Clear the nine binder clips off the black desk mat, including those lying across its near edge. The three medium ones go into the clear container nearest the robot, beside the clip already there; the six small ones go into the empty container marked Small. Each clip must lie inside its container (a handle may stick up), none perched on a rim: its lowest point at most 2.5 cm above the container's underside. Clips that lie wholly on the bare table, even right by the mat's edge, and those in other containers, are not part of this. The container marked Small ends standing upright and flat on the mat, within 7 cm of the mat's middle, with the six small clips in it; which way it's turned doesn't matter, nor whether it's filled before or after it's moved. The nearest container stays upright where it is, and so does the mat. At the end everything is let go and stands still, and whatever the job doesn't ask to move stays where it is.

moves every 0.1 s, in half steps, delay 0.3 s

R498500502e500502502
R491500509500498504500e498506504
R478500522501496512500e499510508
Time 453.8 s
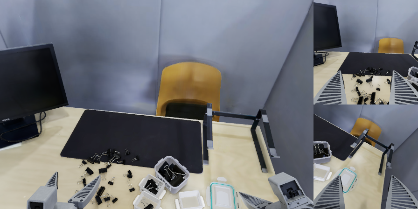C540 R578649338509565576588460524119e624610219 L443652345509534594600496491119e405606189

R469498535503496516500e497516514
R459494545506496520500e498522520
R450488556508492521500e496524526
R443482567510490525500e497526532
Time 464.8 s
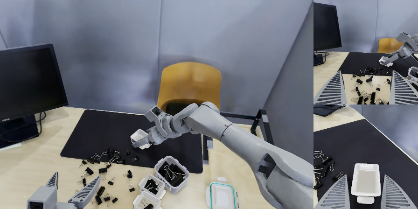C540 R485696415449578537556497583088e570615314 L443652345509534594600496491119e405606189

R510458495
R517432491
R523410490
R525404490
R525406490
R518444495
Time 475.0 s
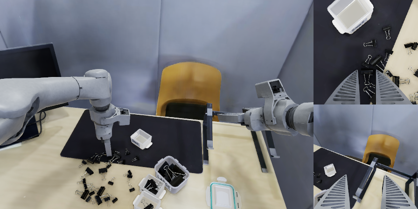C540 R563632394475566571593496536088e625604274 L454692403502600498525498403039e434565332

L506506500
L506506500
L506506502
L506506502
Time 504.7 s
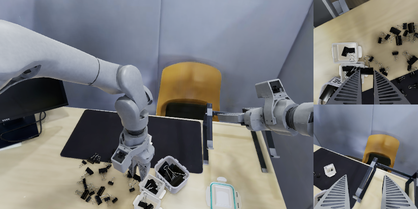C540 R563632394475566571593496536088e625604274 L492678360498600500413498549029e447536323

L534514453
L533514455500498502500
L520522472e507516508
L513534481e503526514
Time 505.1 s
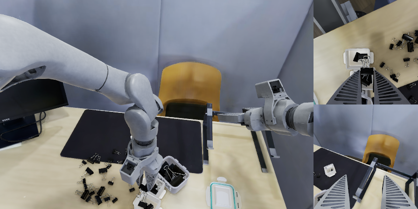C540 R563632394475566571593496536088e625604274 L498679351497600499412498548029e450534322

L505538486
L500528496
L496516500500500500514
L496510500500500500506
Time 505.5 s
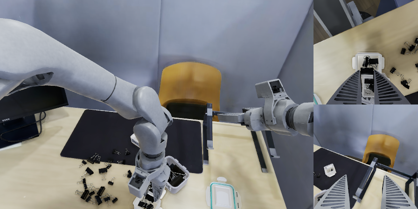C540 R563632394475566571593496536088e625604274 L503683345497600499412498547029e452536323

L496506500
L496504500
L496504502
L498504502
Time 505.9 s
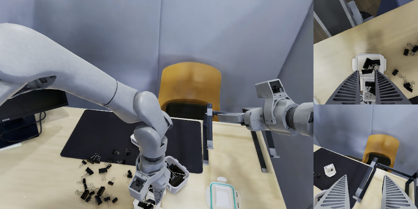C540 R563632394475566571593496536088e625604274 L503685345497600499412498547036e452538324

L498504500
L498486500
L500470502
L485450511500500500505
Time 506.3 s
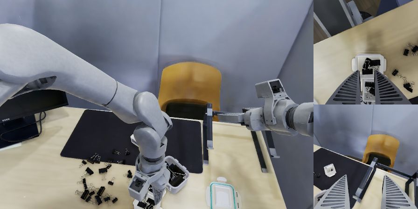C540 R563632394475566571593496536088e625604274 L503685345497600499412498547035e452538324

L472438520500500500505
L479458514
L494484506
L500496498
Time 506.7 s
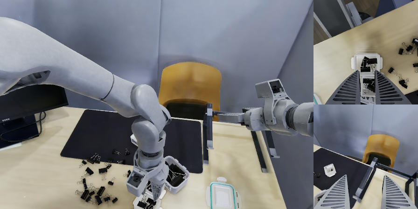C540 R563632394475566571593496536088e625604274 L500680346497600499412497547037e450535322

L502496498
L502496498
L500496498
L500498498
hold
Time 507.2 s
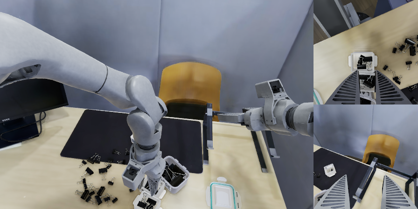C540 R563632394475566571593496536088e625604274 L499676348497600499412497547038e448532321

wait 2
L475500516
L451500534
L460500531
L462500529
L449500538
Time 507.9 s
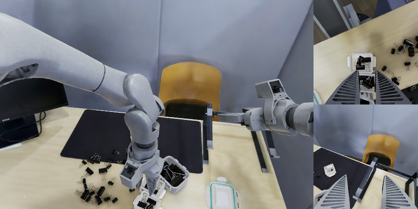C540 R563632394475566571593496536088e625604274 L496676349497600499412498547038e447533321

L441500543500498500500
L441502541
L439504541
L441504539e462524507
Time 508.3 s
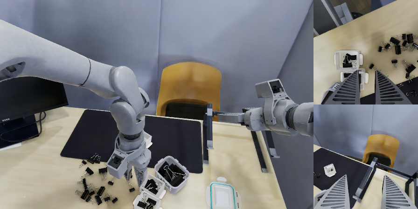C540 R563632394475566571593496536088e625604274 L488676355497600499412498547038e442533321

L439504539e462526507
L437506539
L441504539
L443504539
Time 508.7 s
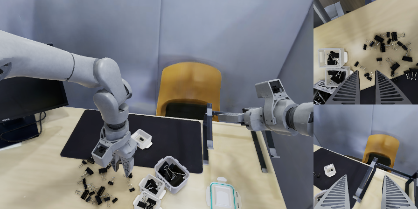C540 R563632394475566571593496536088e625604274 L476675363497600499411498546038e435536322

L439504539500498502500
L441504537
L441504539
L439506539
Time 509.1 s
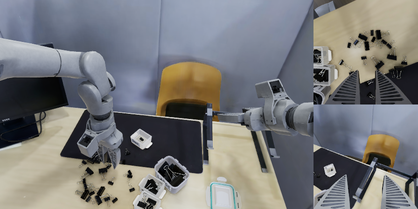C540 R563632394475566571593496536088e625604274 L463675373497600499411498546039e430540323

L441508537
L446522532
L454532528
L462534521e521524514
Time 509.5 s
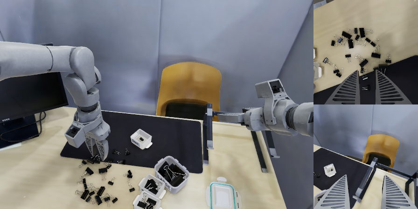C540 R563632394475566571593496536088e625604274 L451675381496600499411497546039e428544325

L471528516e525516512
L487512519
L495516512
L492524507
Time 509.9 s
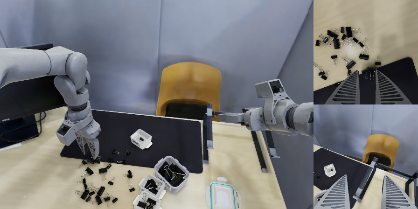C540 R563632394475566571593496536088e625604274 L442681386497600498411498545039e430549327

L492524503
L492520503
L492518505e519508507
L494516504e521508506
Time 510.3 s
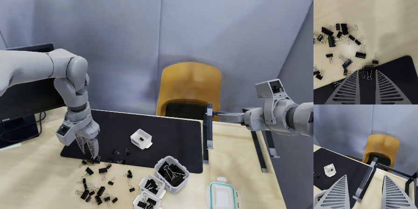C540 R563632394475566571593496536088e625604274 L441683387497600499411498545039e432550328

L507508511
L503508508
L498514504
L498512502
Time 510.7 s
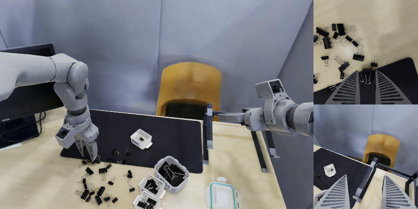C540 R563632394475566571593496536088e625604274 L440687387496600499411497545039e434552329

L498508502
L496504502
L496504502
L496504502
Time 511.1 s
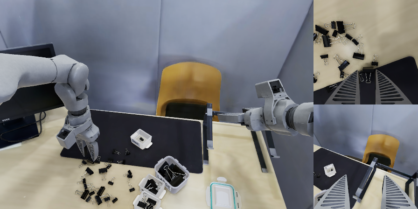C540 R563632394475566571593496536088e625604274 L440688388497600499411498545039e434553329

L496504502
hold
hold
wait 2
L498502498500506500500
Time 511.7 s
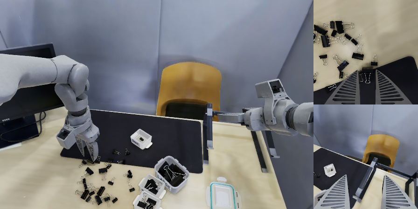C540 R563632394475566571593496536088e625604274 L440688388496600499411497545039e434553329

L496506498500514500500
L496508498500518498500
L498506498500518498500
L500504500500510500500
L502506502
L502508502
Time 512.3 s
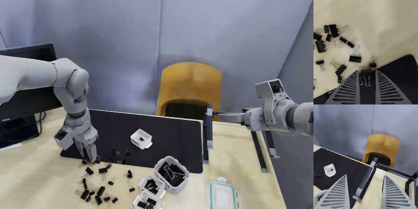C540 R563632394475566571593496536088e625604274 L438690387496600499416497554039e434553329

L500510500
L500510502
L500510502
L500508500
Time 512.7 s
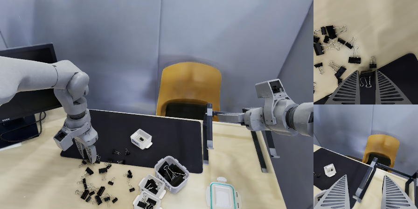C540 R563632394475566571593496536088e625604274 L438692387496600499418498556039e434554329

L500506500
L502506502
L502508502
L502508502
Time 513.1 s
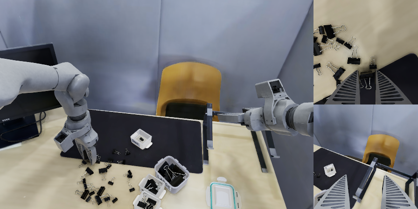C540 R563632394475566571593496536088e625604274 L438693387496600499418497556039e434555330

L502506500
L502506500
L502506502
L502508500
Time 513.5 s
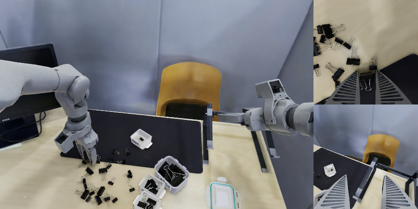C540 R563632394475566571593496536088e625604274 L438695387496600499417497556039e434556330

L500500500
hold
hold
L500496500
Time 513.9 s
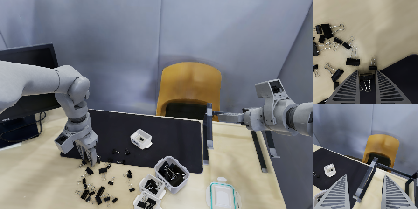C540 R563632394475566571593496536088e625604274 L438696387496600499417497556039e434557330

L500494500
L500496500
L500496500500500500484
L500496500500500500484
L500496500500500500492
L500496502500500500492
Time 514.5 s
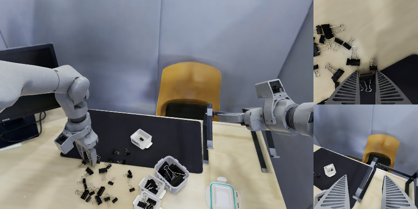C540 R563632394475566571593496536088e625604274 L438696387496600499418497557035e434556330

L500498500500500500492
L498482500
L498466500
L500432502
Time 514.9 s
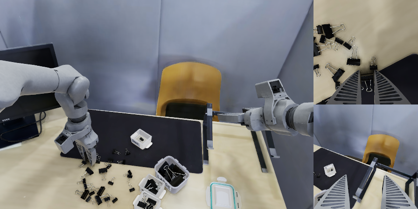C540 R563632394475566571593496536088e625604274 L438695387496600499418498557031e434556330

L500402502
L500432504
L500474504
hold
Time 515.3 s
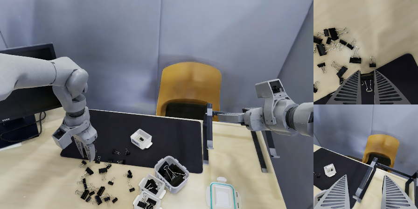C540 R563632394475566571593496536088e625604274 L438686387496600498418498557031e433551328

hold
hold
L519498484500486500490
L540494469500472500490
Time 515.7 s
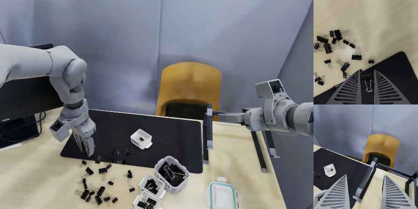C540 R563632394475566571593496536088e625604274 L438680387496600499418497557031e432546326

L555494458500466500490
L555496458500466500490
L557496461500466500490
L555496466502464500490
L559496465502464500490
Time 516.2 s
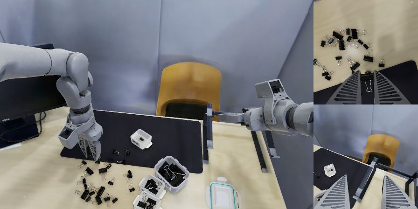C540 R563632394475566571593496536088e625604274 L447680381496600498408497539031e431544325

L559496465502464500490
L559496465502464502490
L557496463502464502490
L557498463502464500490
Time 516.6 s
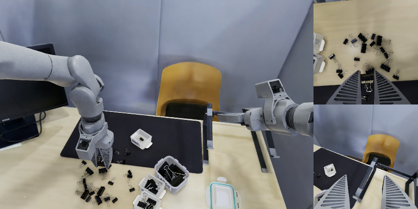C540 R563632394475566571593496536088e625604274 L458680372497600496401498514031e431539323

L555498462502464500490
L555498462502464502490
L557498461502464502490
L557500461500464502490e508492497
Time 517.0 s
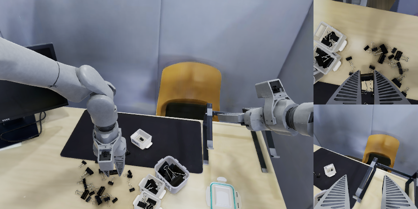C540 R563632394475566571593496536088e625604274 L470680364498600496401497487031e434534321

L555500460500464502490e508496499
L553504454500462500490
L551504454500462500490
L553504456500462502490
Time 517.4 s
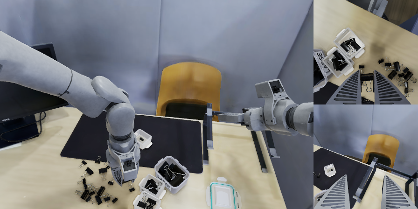C540 R563632394475566571593496536088e625604274 L482679357499600496407497462031e437531320

L553506456500464502490
L551512454500464502490
L549516454498464502490
L535526463498472502490e524532520
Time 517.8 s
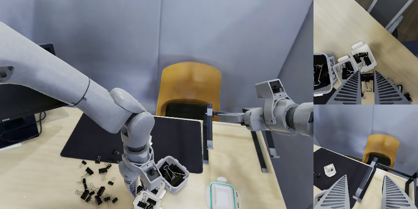C540 R563632394475566571593496536088e625604274 L493678350500600496419498441031e441530319

L522534474500482502490e518538523
L507532481498490502490
L501526488
L500514494498498500514
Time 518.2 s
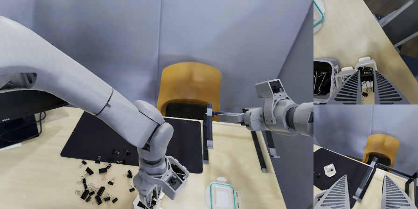C540 R563632394475566571593496536088e625604274 L503681342501600497436498423031e447534322

L498506496500498500506
L498504496
L498502496
L500502496
